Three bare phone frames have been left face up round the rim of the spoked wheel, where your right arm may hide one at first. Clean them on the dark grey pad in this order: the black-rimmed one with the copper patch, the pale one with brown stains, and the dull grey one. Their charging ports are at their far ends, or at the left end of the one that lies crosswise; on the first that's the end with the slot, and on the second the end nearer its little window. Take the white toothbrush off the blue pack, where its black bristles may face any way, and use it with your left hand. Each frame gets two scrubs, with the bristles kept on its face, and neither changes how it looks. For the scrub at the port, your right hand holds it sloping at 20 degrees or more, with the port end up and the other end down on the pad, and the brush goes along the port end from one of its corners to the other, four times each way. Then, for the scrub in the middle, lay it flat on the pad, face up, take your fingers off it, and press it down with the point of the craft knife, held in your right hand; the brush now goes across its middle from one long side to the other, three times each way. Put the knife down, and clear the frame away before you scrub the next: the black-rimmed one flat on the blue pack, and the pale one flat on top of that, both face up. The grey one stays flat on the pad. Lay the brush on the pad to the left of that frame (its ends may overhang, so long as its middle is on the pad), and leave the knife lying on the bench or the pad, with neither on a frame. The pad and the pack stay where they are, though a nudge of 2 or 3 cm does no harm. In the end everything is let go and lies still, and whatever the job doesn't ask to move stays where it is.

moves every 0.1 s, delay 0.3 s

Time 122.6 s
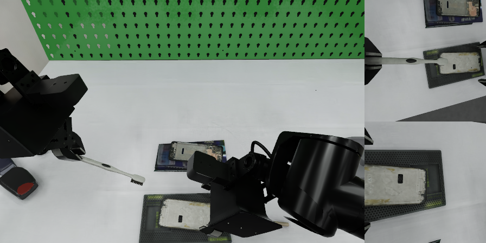C546 R511637310452587504510501600096e601575260 L446600323533594494484500401010e386549252

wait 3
R496508501500500500493
R492515501500500500493
R492512500500500500495
R492510498
R492511500
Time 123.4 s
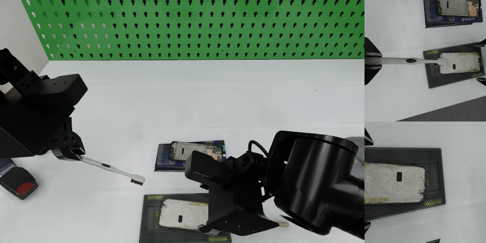C546 R510639311452588504510500600093e600576261 L446600323533594494484500401010e386549252

R493512499
R494509499
R495507499
R495507499
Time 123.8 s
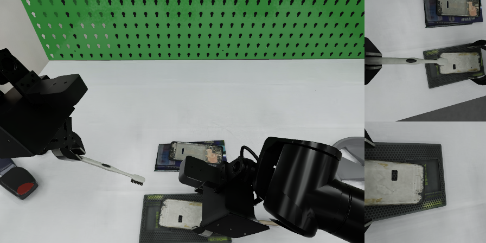C546 R507643312452588504510500600089e597578261 L446600323533594494484500401010e386549252

R495507499
R496506499
R496505499
R497505499
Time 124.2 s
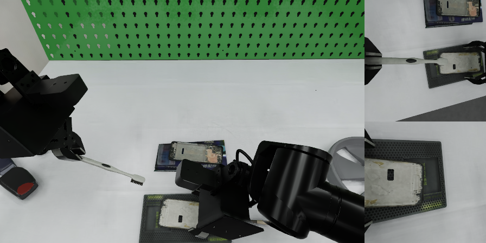C546 R506646312452588504510500600089e595579261 L446600323533594494484500401010e386549252

R498503498500500500460
R499501498500500500460
R499501499500500500460
R499500499500500501460
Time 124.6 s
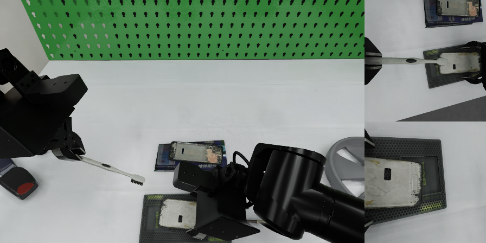C546 R504648312452588504510500600085e594579261 L446600323533594494484500401010e386549252

R499500499500500501460
R500500499500500500460
hold
hold
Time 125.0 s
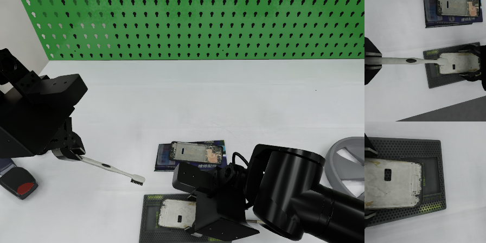C546 R504648312452588504510500600073e594579261 L446600323533594494484500401010e386549252

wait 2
R501488506
R501475512
R502475527
R503484538
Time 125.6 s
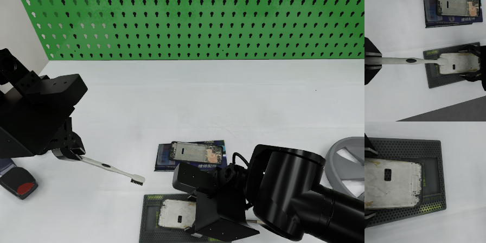C546 R504648311452588504510501600073e594579261 L446600323533594494484500401010e386549252

R504490542
R501491527
R500492527
R500495532
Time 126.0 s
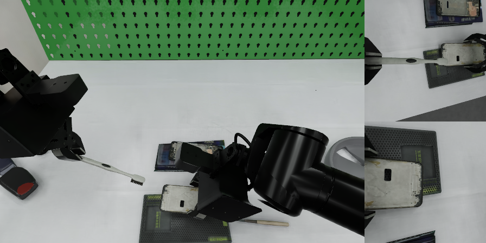C546 R506642321453588503509501600073e593576266 L446600323533594494484500401010e386549252

R502494541
R500494528
R500494528
R501495532
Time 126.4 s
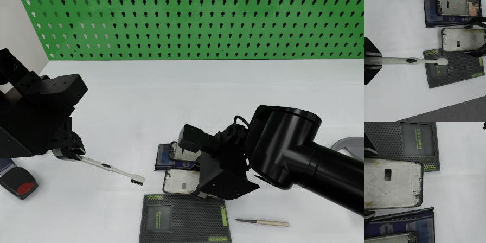C546 R507640330452588503510501600073e590573271 L446600323533594494484500401010e386549252

R503494540
R500494528
R499497525
R499501525
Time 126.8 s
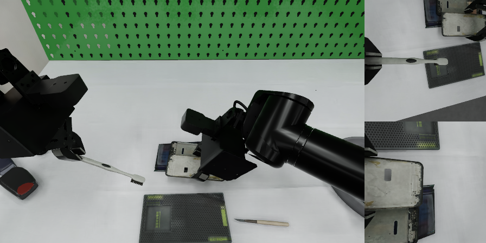C546 R508639344452588503510501600073e584570277 L446600323533594494484500401010e386549252

R500501526
R498499520
R497503514500499500490
R498506509
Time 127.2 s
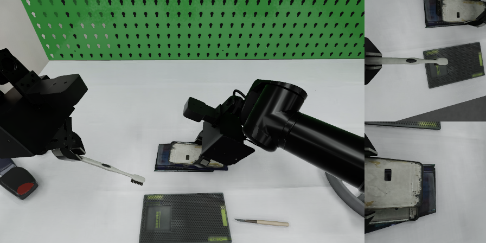C546 R509640354452588504510501599073e578567282 L446600323533594494484500401010e386549252

R498507506
R497505505
R498505504
R498504504
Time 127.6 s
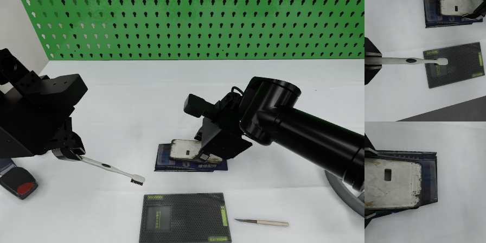C546 R510642359452588504510501600073e571565284 L446600323533594494484500401010e386549252

R498504503
R498505501
R498503500500500500518
R499501500500500500518
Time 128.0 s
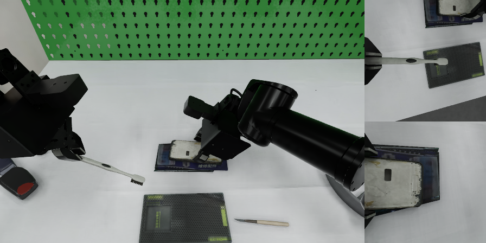C546 R510645360452588504510501600073e567564285 L446600323533594494484500401010e386549252

R499500500500500500516
R499500500500500500506
hold
hold
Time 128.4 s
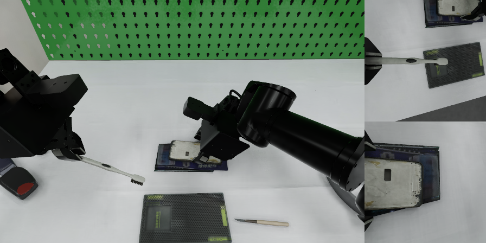C546 R509645360452588504509501600086e566564285 L446600323533594494484500401010e386549252

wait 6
R505486500500500500506
R510473499500500500506
R523473495500501500505
R535481491
R540488488
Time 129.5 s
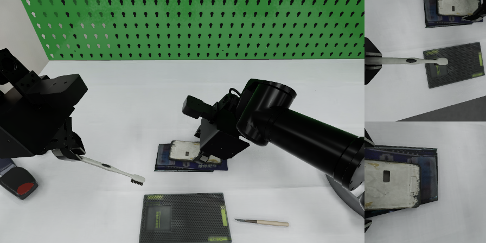C546 R509642360452588503509501600092e569564285 L446600323533594494484500401010e386549252

R528495492
R527499491499502499500
R530499486
R538500484499502499500
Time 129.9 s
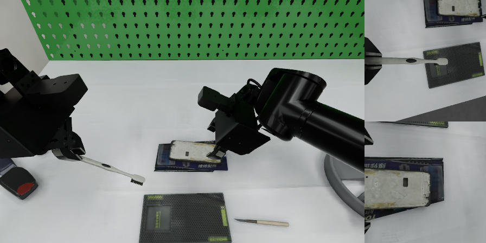C546 R519634357452588504510501600095e584564282 L446600323533594494484500401010e386549252

R530502489
R528501488
R531499486500501500500
R539499484
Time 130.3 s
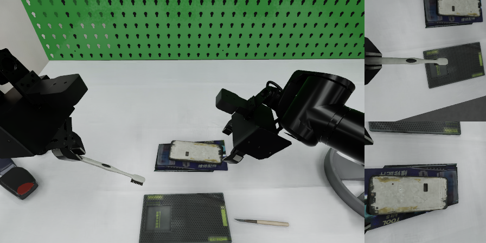C546 R530633353453588505512501599095e594564277 L446600323533594494484500401010e386549252

R529501488499502499500
R528501488
R530499486500501500500
R538499484500502499500
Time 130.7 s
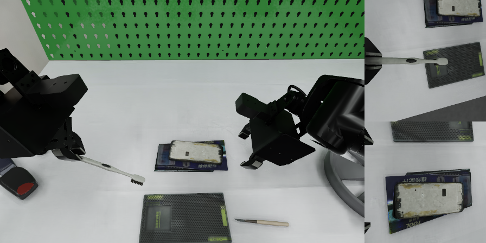C546 R541633348453588505513501599095e604563272 L446600323533594494484500401010e386549252

R528501488
R527501488
R530499486499501500500
R539499484499503499500
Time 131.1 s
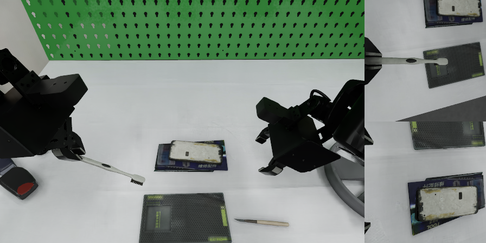C546 R552632344454589506515500599095e612561266 L446600323533594494484500401010e386549252

R528500488
R527500487
R529499485
R538499484499502499500
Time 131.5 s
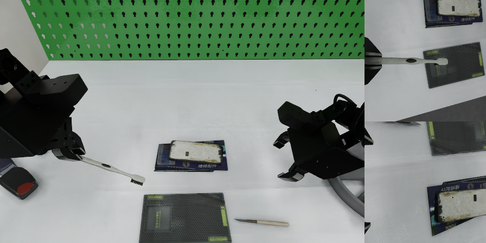C546 R563632339455589507517501599095e619558260 L446600323533594494484500401010e386549252

R527500488
R526500488
R529499485500501500500
R538499483
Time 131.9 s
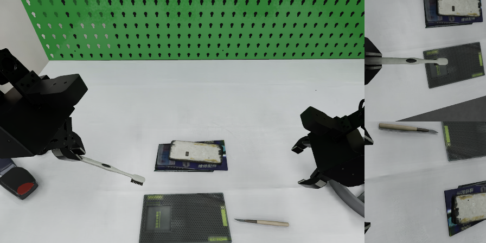C546 R574631335455589507518501598096e624554254 L446600323533594494484500401010e386549252

R528500487
R527500488499502499500
R530499486
R538498484499502498500
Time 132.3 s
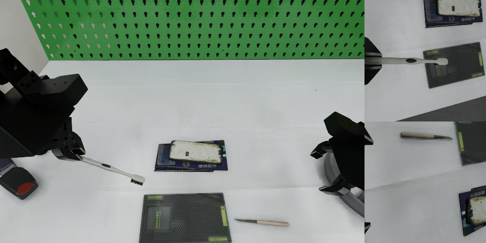C546 R585631330456589508519500598096e629550248 L446600323533594494484500401010e386549252

R528499488
R527499488
R530499485500501500500
R539499483
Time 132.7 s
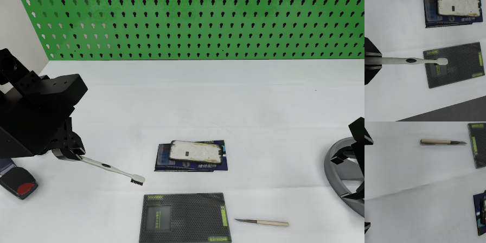C546 R596630326457590509521500598096e632546244 L446600323533594494484500401010e386549252

R528499487
R527499488499502499500
R529498486
R538498483499503499500
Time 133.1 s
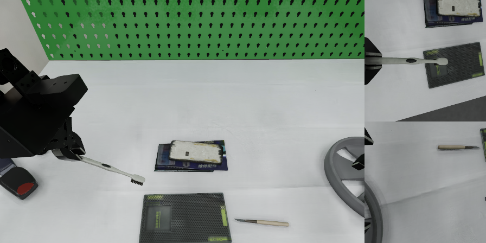C546 R607629321457590509522500598096e634542240 L446600323533594494484500401010e386549252

R526499488
R523500489
R521499489
R524500488499501499500
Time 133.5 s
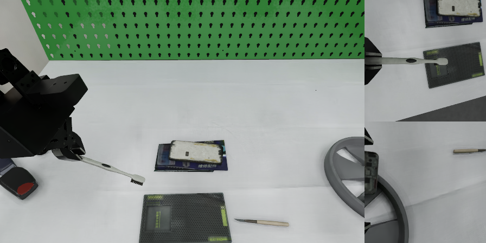C546 R618629317458590510524500597096e636538237 L446600323533594494484500401010e386549252

R519500490
R513500492
R510500494
R509500494499501500500
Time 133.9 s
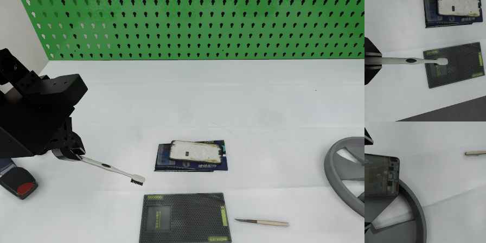C546 R626628314459590511524500597096e637537235 L446600323533594494484500401010e386549252

R509500494
R508500495
R508500495
R507500495
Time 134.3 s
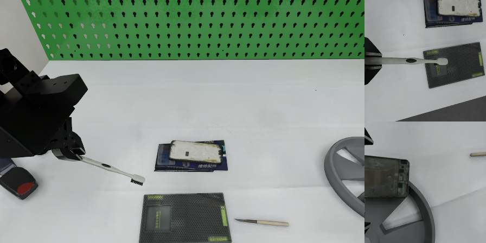C546 R630628312459591511525500597096e637536235 L446600323533594494484500401010e386549252

R506500495
R504500496
R502500498
hold
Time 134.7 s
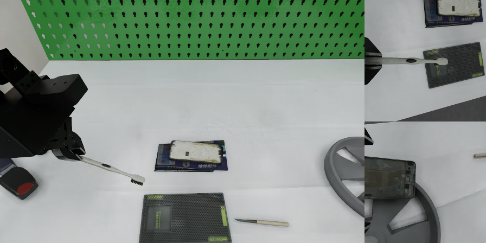C546 R632628311459591511525500597096e637536234 L446600323533594494484500401010e386549252

hold
hold
hold
R494509498500501500494
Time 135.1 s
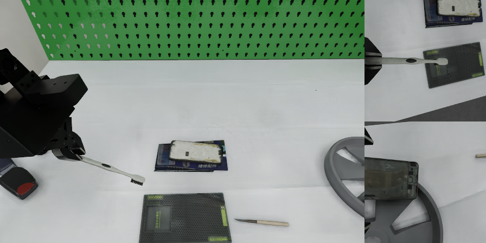C546 R633628310459591510526500597096e637536234 L446600323533594494484500401010e386549252

R490517497501501500494
R491514496500500501495
R492513497
R493513499
R492514498
R494511498
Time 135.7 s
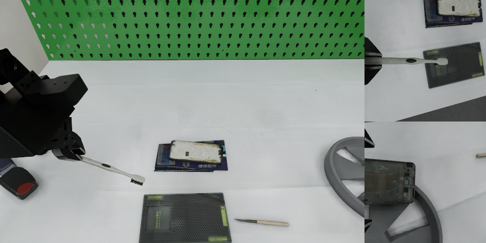C546 R631632310459590511526500596090e637538234 L446600323533594494484500401010e386549252

R496509499
R497508500
R497509500
R497508500
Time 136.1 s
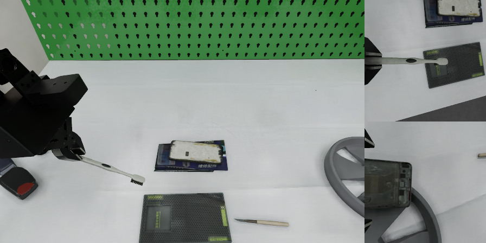C546 R628636309459590511526500597090e636540235 L446600323533594494484500401010e386549252

R498506500
R499504500
R500504500
R500503500500500500460
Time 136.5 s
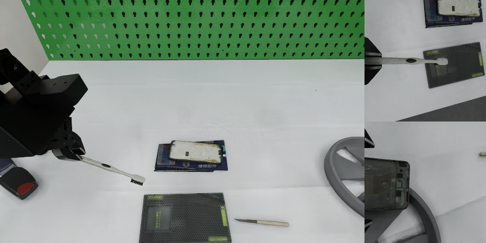C546 R627639310458590511526500597090e635542236 L446600323533594494484500401010e386549252

R500502500500500500460
R500501499500500500460
R500501499500500500460
R500501499500500500460
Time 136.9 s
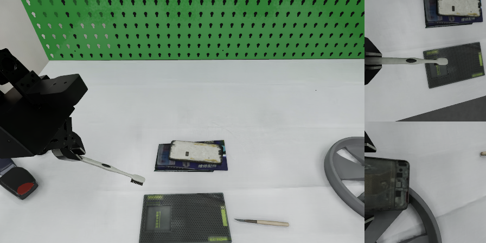C546 R627640310458590511526500596077e635543236 L446600323533594494484500401010e386549252

R500501499500500500460
hold
hold
hold
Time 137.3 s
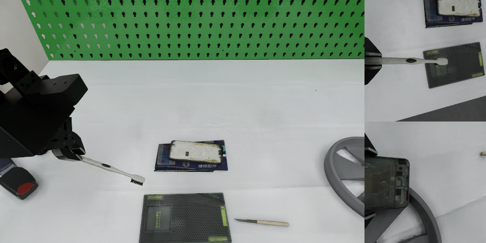C546 R627640310458590511526500597074e635542236 L446600323533594494484500401010e386549252

hold
R493488500
R486475500500500501490
R476475502501499503490
R472482502501499504490
R465488501501498505490
R478492501
R478495502501499502490
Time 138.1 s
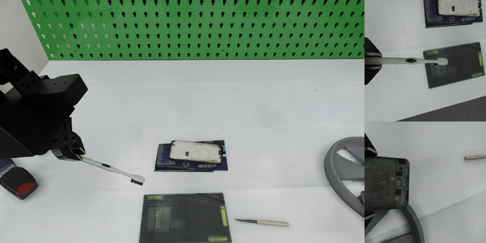C546 R619634310456589511526501597074e637537234 L446600323533594494484500401010e386549252

R472497502501500503490
R461496502501498505490
R474497501500499503490
R473497502501499504490
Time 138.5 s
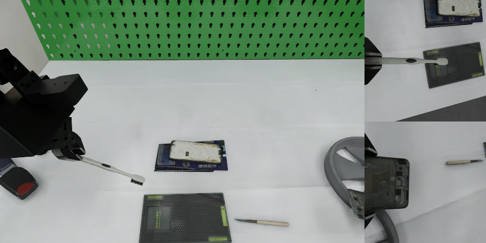C546 R608631310452587511524501597074e637536233 L446600323533594494484500401010e386549252

R469497503501499504490
R460497503501498505490
R472497503501499504490
R473496503501499504490
